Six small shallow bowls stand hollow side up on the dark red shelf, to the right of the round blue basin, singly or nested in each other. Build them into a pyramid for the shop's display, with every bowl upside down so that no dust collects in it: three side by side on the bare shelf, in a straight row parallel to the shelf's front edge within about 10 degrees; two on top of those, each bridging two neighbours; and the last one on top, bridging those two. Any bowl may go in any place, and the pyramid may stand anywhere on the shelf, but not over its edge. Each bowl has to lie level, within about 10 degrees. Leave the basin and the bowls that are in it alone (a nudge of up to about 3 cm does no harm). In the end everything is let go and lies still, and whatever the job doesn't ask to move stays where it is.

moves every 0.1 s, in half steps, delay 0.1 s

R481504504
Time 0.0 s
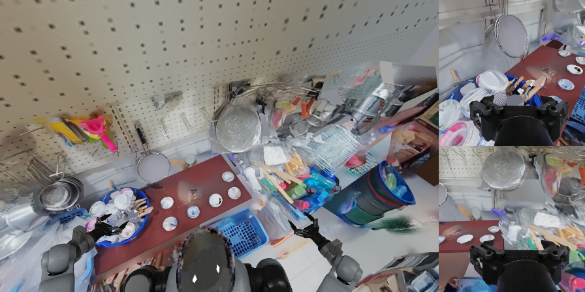C549 R605753352460527587591500542103e581766223 L377751347529559576593502463102e383721205

R462508508498498501500
R419514515495492504500e495478469
R394518521494490502500e498472464
R365528522490486503500
R352526525489486506500
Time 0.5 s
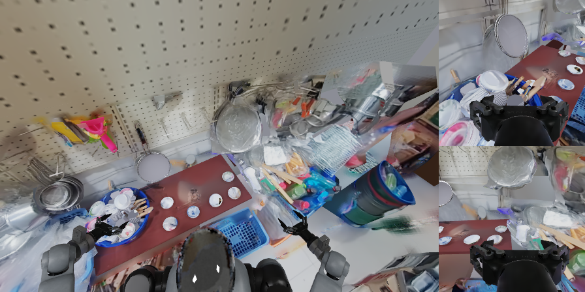C549 R586757356455530584589503546103e580763220 L377751347529559576593502463102e383721205

R347524525489484506500
R346522527490482503500e531488505
R349522527490482503500e551486515
R345528522487478502500
R346524524488478501500
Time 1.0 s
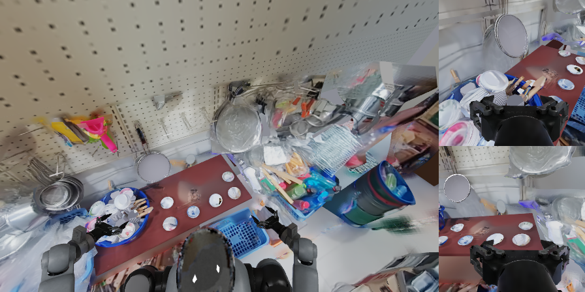C549 R550765364444537574582512556103e588762225 L377751347529559576593502463102e383721205

R347522525492478499500e618472579
R347524521490476497500e648450610
R349534517490474493500
R351532520491474492500
R353532523493474490500e573472704
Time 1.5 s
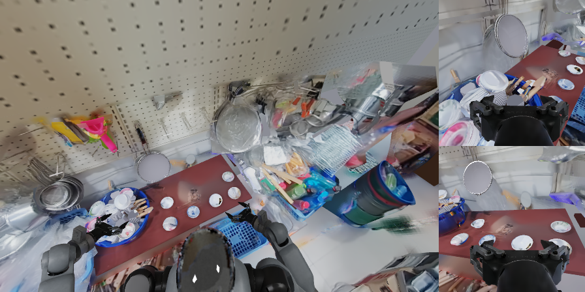C549 R509771372432545558570515570103e610757259 L377751347529559576593502463102e383721205

R358534523496472488500e541474711
R360536526498472487500
R360536529499474488500
R358534530502474489500
R358536530502474489500e427482671
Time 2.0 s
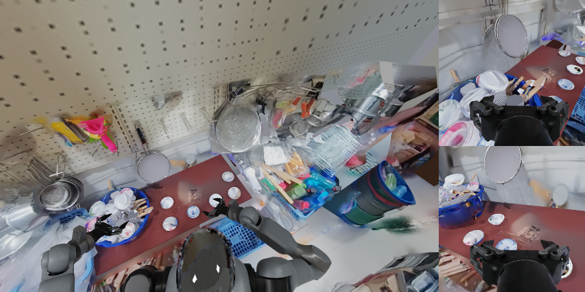C549 R477779377426552543555511583103e609755300 L377751347529559576593502463102e383721205

R359540532503474488500e412478657
R363544536506476488500
R363546534504476489500
R368552533503480490500
R373558536506484491500e384478585
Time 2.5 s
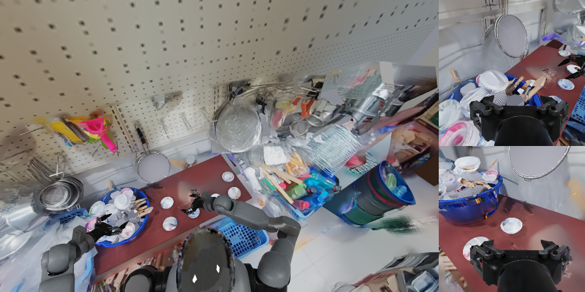C549 R439791385423557528536503593103e584753332 L377751347529559576593502463102e383721205

R394558531505490494500e403476564
R417558526505494494500
R447546519
R466534510
R486518508e487480517
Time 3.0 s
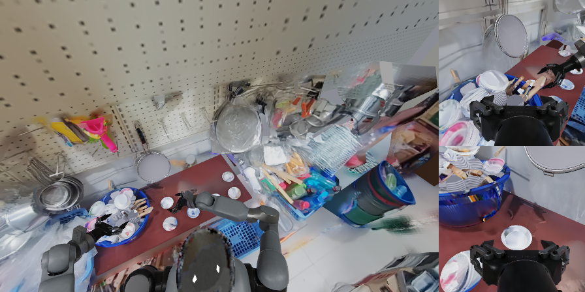C549 R424801390423559526532500595103e568751342 L377751347529559576593502463102e383721205

R494508502e498480514
R501502504
hold
hold
hold
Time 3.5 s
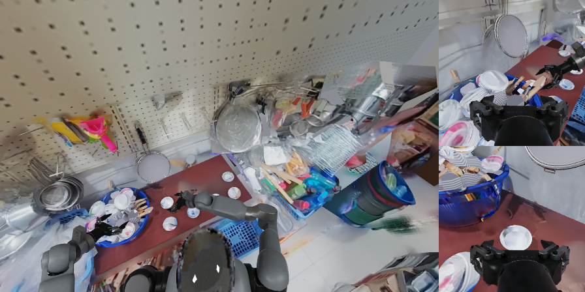C549 R423802391424559526532500595103e565749344 L377751347529559576593502463102e383720205

hold
R491506502 L504494502
R484514505 L508488504
R474524505 L514478509503500500500e495462494
R468532507e466486515 L518470511504500499500e494452492
R470530507e467482517 L527470510504502499500
R479524513 L533462515506502498500
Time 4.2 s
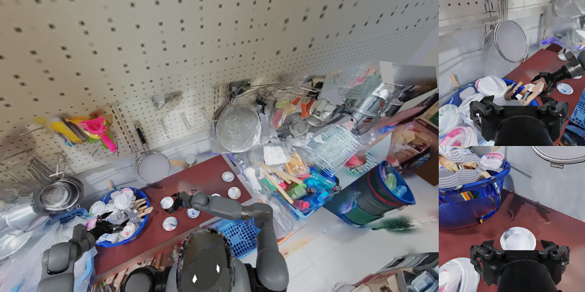C549 R416807392423559526532500595103e560749345 L381746349529556577593502463102e382715205

R487514509 L544456522508502494500e493474500
R490510503 L553454528510502493500e490462503
R493508500500498500494 L563460531506504488500
R494508499500498500494e494486509 L573458535507506482500
R497502500500500500467e498482511 L584462543504506472500e465484530
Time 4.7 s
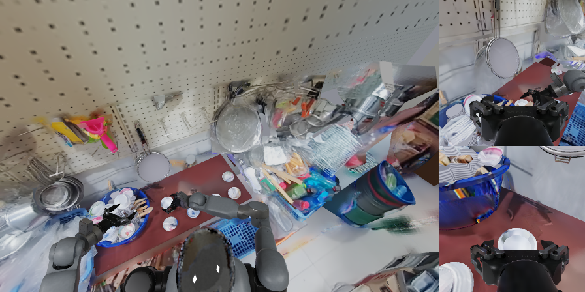C549 R414809393423559525531500595098e556747347 L394734357536547580592495462102e378712208

R500496503502500499470 L593468546500506463500e457468539
R504482499500500500478 L595484544495508459500
R505470496500500500487 L594488547494508458500
R522442499501500504487 L593494548490508456500e445476570
R534422500502502509487 L592498547488510457500e445468578
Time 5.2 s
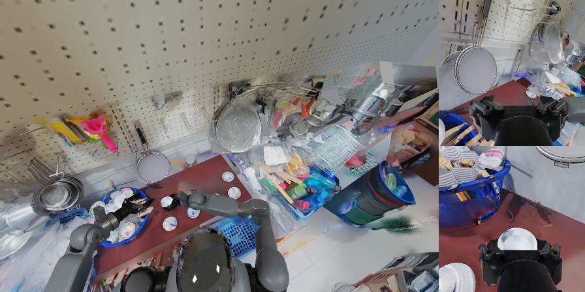C549 R416802393423558526532500595082e564744346 L421727370558530576579456457102e365708224

R562404507501504524490 L588508545482510459500
R578394502501502539490e621498465 L586508546479510458500
R600404508503504548490e635514440 L586510546479512458500
R604412503503506555490 L583512546479514458500
R608422505503506558490 L583516546476516461500
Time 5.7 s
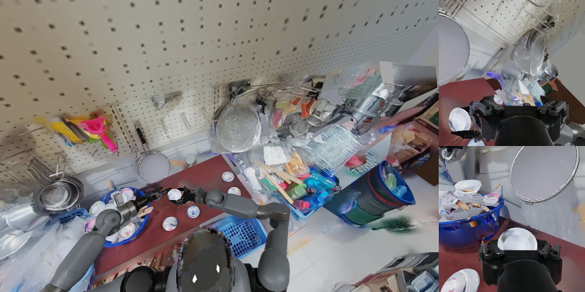C549 R434778395408527530533508594082e584745338 L442728380574518565554426460102e355704248

R609430507502506556490 L582516547476518463500
R609434514503508558490 L584516547478520464500
R609436514501508559490e537554416 L584518550478522464500
R613442519500508557490e516558421 L586520549478524467500
R615440525501508559490 L584520550479524468500
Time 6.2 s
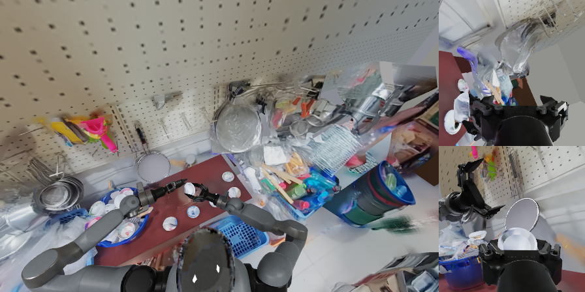C549 R460758396409475533528523593082e598755320 L466730391589501546517406470102e353701282

R616438526503508558490 L579516546483520473500e539484648
R613438526503508555490 L573516545485518476500e550484635
R605426527502508550490e468558449 L562510537490514483500
R601420530503506548490e459560451 L553512531492512486500
R577412533501506539490 L540510518494508492500
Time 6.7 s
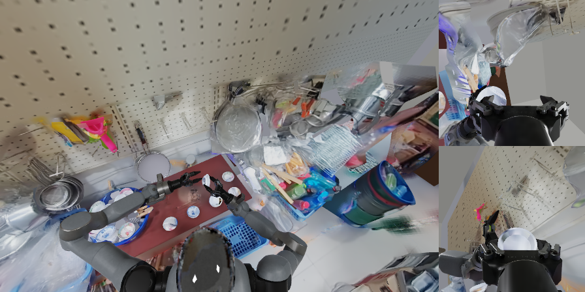C549 R487739401433435535519531593082e595765309 L484732400594486532492402481102e362700312

R549424536499506523490 L527500517498504494500e526490543
R515440524501502512490 L512496509e516484525
R495456514e478512504 L505504504
R492478506e482514496 L498502504
R501490502
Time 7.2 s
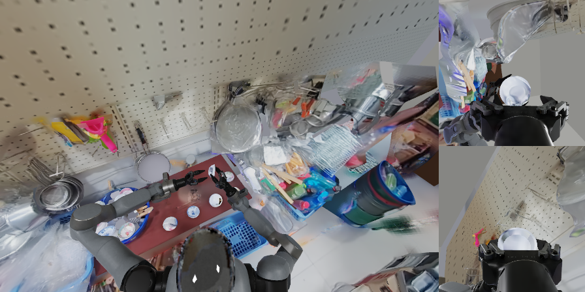C549 R492727407440428536517533593082e591769308 L488732402594484530489402482102e366699319

hold
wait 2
L511498504
L522496509
L537494513
L546490518
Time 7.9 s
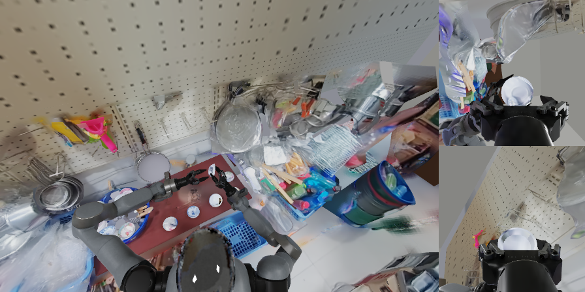C549 R492727407441428537518533593082e590770307 L492731404594484530489402482102e368699322

L543492515
L534496512
L522498509498500501493
L515498504500502500493
L507498502500502500495
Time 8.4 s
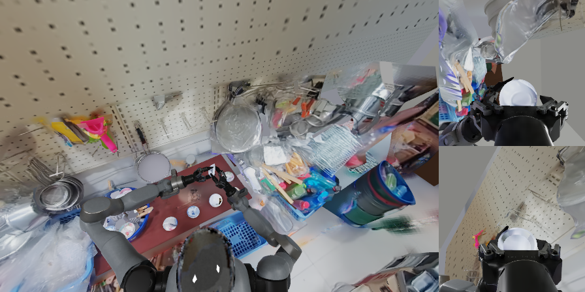C549 R492727407441428537518533593082e590770307 L500729406594484530489402482096e372699327

hold
L500500500500500500472
L500500500500500500472
L500500500500500500479
L500502500500500500486
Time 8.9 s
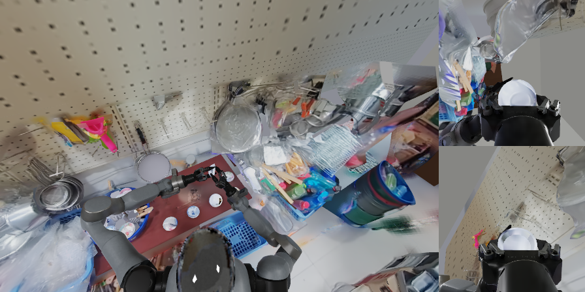C549 R492727407441428537518533593082e590770307 L500729406594484529489402482082e373699327

L500502500500500500486
L500502500500500500486
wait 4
R500502500500500500522
R502504499500500500522
R511516494499500498518 L485504496
R520528490499500498506 L471506491
